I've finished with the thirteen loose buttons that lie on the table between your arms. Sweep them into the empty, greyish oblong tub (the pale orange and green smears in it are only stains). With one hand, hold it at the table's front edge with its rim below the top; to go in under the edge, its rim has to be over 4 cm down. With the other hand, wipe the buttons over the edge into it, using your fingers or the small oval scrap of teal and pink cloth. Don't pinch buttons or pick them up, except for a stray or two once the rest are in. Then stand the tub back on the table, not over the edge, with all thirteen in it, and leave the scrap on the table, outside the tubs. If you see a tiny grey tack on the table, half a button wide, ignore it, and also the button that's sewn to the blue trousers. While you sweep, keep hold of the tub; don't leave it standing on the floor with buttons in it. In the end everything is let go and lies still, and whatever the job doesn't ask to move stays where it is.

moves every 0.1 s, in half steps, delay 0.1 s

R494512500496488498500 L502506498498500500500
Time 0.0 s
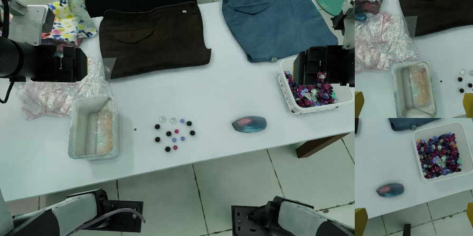C566 R572604320504588548600498496094 L434601327502586552600502494094

R488526501494474494500 L506514496496498502500
R474550502489448487500 L512528493490496501500
R460566504485428483500 L517536491488492503500
R452572505483412481500 L521546487484488505500
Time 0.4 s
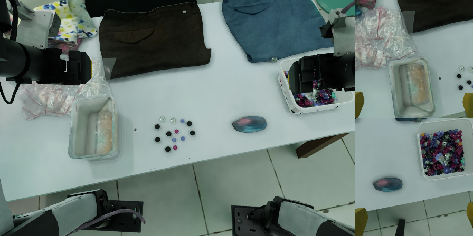C566 R569612319500591541599494515094 L436605326502589546600501494094

R449576507483404479500 L521554485482484507500
R449578507483402479500 L521556485481482509500
R450578505483400479500 L519558485481480509500
R452578505483400481500 L517558487481480509500
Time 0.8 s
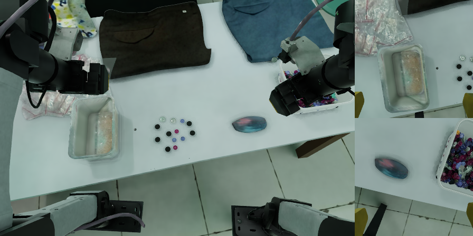C566 R561627320492596525576490565094 L443617322497595533600504498094

R454580505483400479500 L517560489479480509500
R458582506483400479500 L519562491479480509500
R462584504483402479500 L521564491479480511500
R470594502483404477500 L518556493481482509500
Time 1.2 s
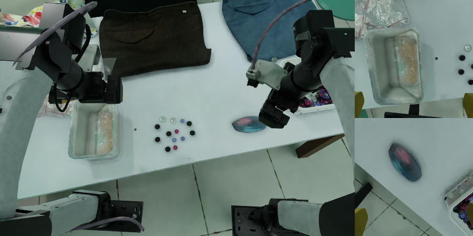C566 R554640320491599511540493591094 L447627320493598520600507502094

R474604500481404477500 L516550495485482509500
R484590499483420481500 L510536497492484508500
R490572497487434485500 L506526498494488506500
R498536500495458490500 L500512504500490504500
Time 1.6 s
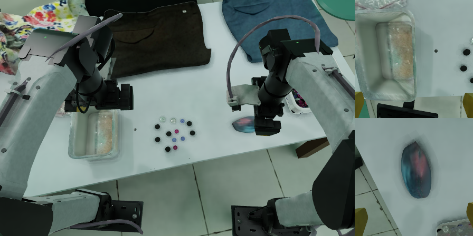C566 R550655320498600499499501600094 L450634318489599511599510507094

R498516500498476494500 L498506506502494504500
R500504502500488496500 L498502506
R498504502500492498500 L498502506
R498504502 L498502506
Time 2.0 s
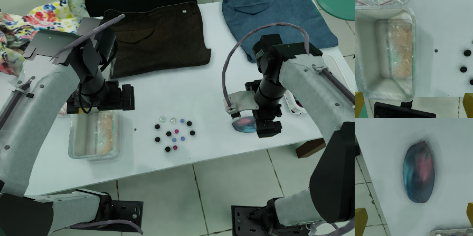C566 R550657320501600498490502599094 L450635318489599510599510509094

R498504502 L498502506
R498504502 L498502506
R498504502 L498500506
R496504502 L496500504
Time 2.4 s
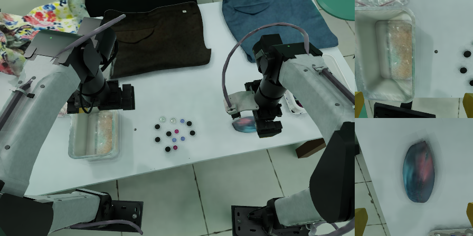C566 R550657320501600498489502599094 L450635319488599511599511509094

R498504502
hold
hold
hold
R500516502 L496542498490500499463
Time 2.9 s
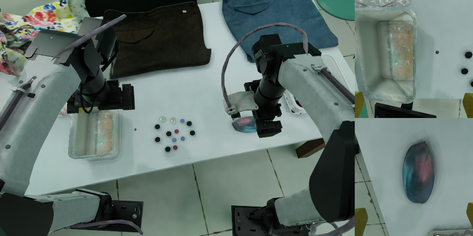C566 R550657320501600498488502599094 L449635319487599511599512510094

R500530504500502500500 L492586496482500499463
R502548504 L489616487474500498483
R504556504498504500500 L487618483474500496500
R504558502 L487606485482500495500
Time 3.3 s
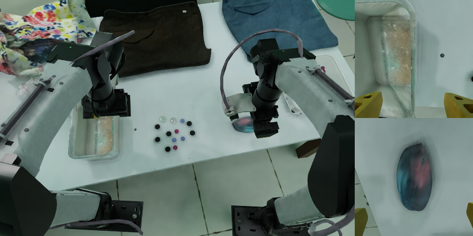C566 R550665322501600500488501599094 L448654318486599501599514509058

R506554500496506500500 L489600489490502493500
R506548498 L491582489492502494480
R504544498 L493566488492502496480
R504536496 L496536492494502496460
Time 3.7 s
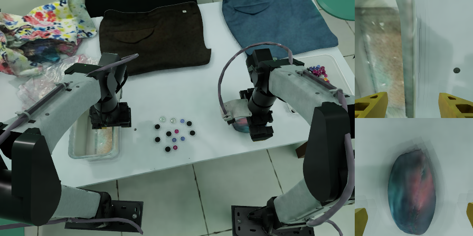C566 R550673322501600499488501599094 L446667318486599498599514509039

R504530494 L498512494496502494462
R504522494 L500498498498500494481
R504518496 L502494500
R504514496 L502492500
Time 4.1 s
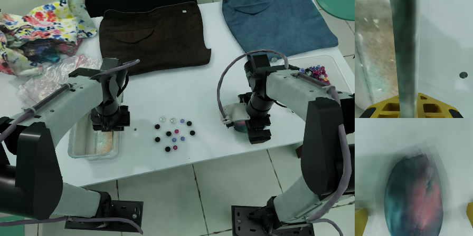C566 R550677323501600499488501599094 L446669317486599497599514508003

R504514492 L502490500
R505514490 L504474502
R505512490 L504456504
R505512490 L522428503504508494498
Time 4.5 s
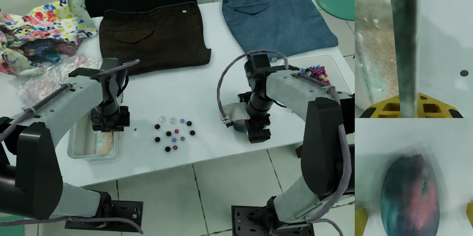C566 R550677323501600500488500599094 L446668315485599493599515508003

R505512490 L541408512510518493498
R507512490 L588416505513538491498
R507512490 L625436491513556491498
R505512490 L644460464506568492498
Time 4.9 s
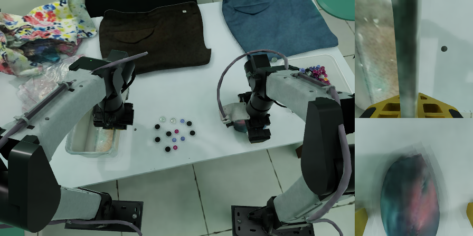C566 R550677323501600500488500599094 L460657312485599498598515484003

R505512490 L645470447504570492498
R505512490 L636474430505570490498
R505512490 L629476417505570490498
R505512490 L616476401503570488498
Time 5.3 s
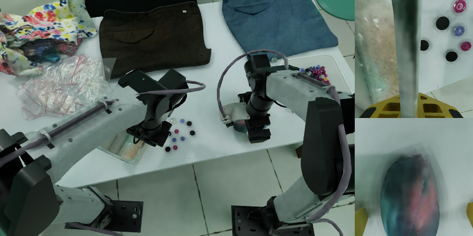C566 R550677323501600500488500599094 L480657301485599503584515448003

R505512490 L607476388503570490498
R505512490 L590480375501568490498
R505512490 L576484366499568490498
R505512490 L556488359498568492498
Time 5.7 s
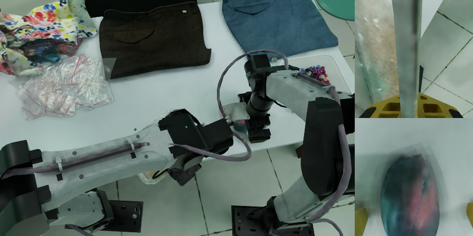C566 R550677323501600500488500599094 L496656280489599510554514417003

R505512490 L541492354496568492498
R507512490 L523492379496554494498
R507512490 L510492406496540494498
R505512490 L503490448496520496498
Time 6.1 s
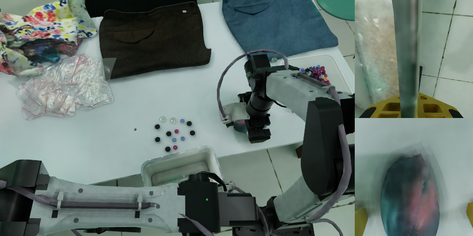C566 R550677323501600500488500599094 L501657259493599513521514403003

R505512490 L501490476496506496498
R505512490 L500490492496500496498
R505512490 L500490494496500496498
R505512490 L500490494494500496498
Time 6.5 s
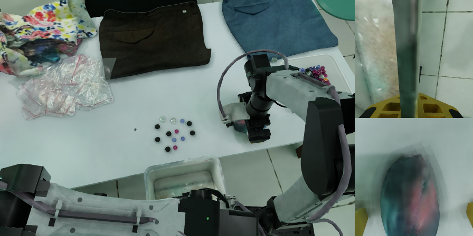C566 R550677323501600500488500599094 L501656257494599513517514403003

R505512490 L502490496494500496498
R505512490 L502490496496500496498
R505512490 L500490494496500496498
R505512490 L500490494496500496498
R505512490 L500490494496500496498
R505512490 L500490496496500496498
R505512490 L500490496496500496498
R505512490 L500490496496500496498
R507512490 L500490496496500496498
R507512490 L502490496494500496498
R505512490 L500492494496500496498
R505512490 L500494494
R505512490 L500496496
R505512490 L500496498
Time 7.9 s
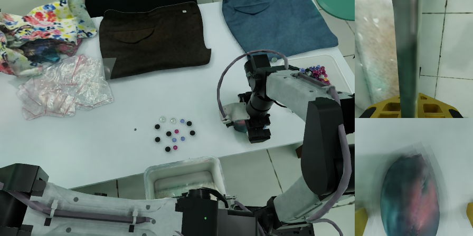C566 R550677323501600500488500599094 L501656256495599513518513402003

R505512490 L500496498
R505512490 L500496496
R505512490 L500496496
R505512490 L500498496
R505512490
R505512490
R505512490496504500460 L500516498
R505512490496504500460 L500536498
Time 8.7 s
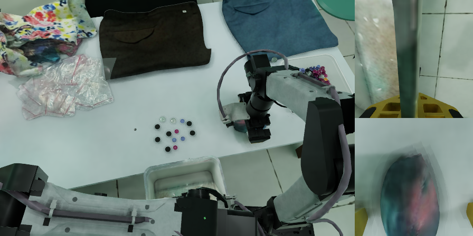C566 R550677323501600500488500599074 L501656256497599512518513402003

R507510488496504500460 L496576498
R505510490496504500460 L494608498
R505510490496504500460 L488630499500500508498
R505508490496504500460 L482640499499500512498
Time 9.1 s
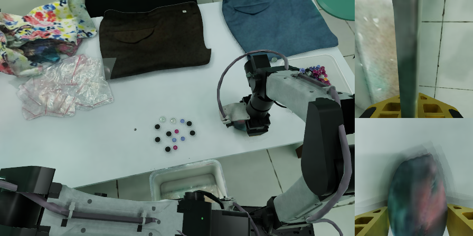C566 R550677323501600500488500599049 L503671256501599512518511402003

R505480490496504500460 L480636499499500512498
R505450490 L480632499499500512498
R486438505498510500490 L478614505499500512498
R464428536510518501490 L477598511499500510498
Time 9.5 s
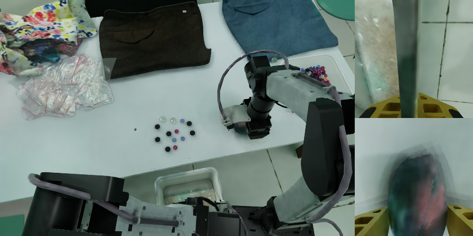C566 R550675318502600492488508599049 L503693256500599512518511402003

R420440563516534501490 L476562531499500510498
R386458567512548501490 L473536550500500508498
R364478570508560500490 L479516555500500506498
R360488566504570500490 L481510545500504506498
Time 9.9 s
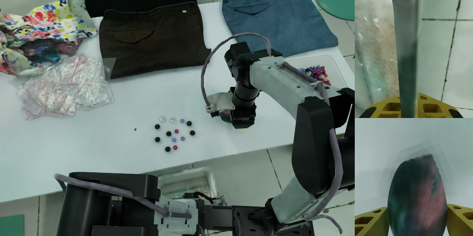C566 R530669329502600497503503600050 L500700262498599511520511403003

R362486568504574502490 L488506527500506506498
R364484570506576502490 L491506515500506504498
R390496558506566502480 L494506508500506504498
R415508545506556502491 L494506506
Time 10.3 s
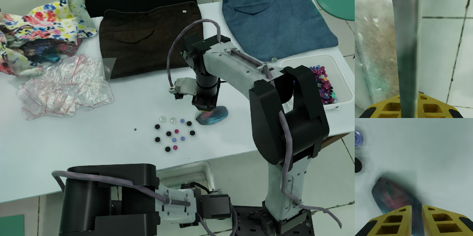C566 R511670337502600498529501596000 L500701264497599511518511402003

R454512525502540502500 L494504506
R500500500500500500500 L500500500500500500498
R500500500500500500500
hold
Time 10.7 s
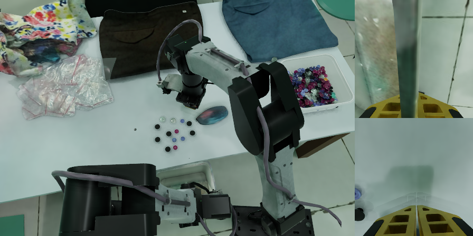C566 R507674338503600496537502593000 L500701264497599511518511402003

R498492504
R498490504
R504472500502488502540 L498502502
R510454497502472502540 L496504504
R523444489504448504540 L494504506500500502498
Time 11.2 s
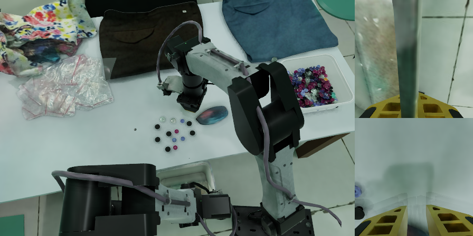C566 R508673337504600494530504595043 L500701264498599511518511402003

R535432486508430506540 L494504508500500504498
R545434479510416509540 L496504508
R556444475510408509523 L496504506
R558468475508412508508 L496504506
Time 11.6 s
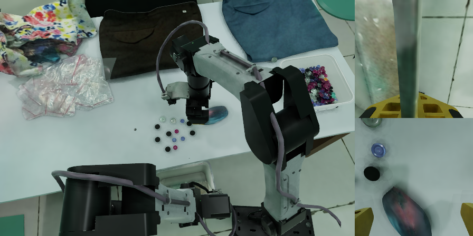C566 R513668332503600496496505600089 L499701264497599511518511402003

R551482479508418506500 L496504506
R537504486506444504500 L496504506
R524518493506466504500 L496504506
R514524499506484504500 L496504506
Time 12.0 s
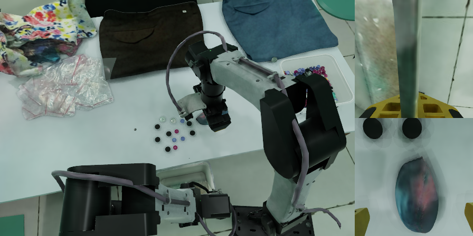C566 R520672328502600497463503593090 L499701265497599511518511402003

R512524501504494504500 L496504504
R508518502 L498504502
R506516502
R506514500
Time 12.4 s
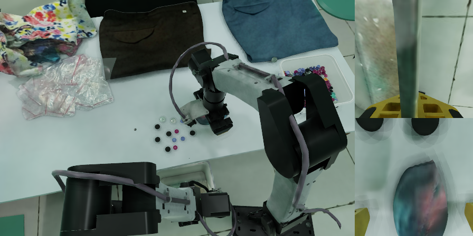C566 R520676328501600499460501592090 L499701265497599511518511402003

R506514500
R506510500
R506510498
R508510496
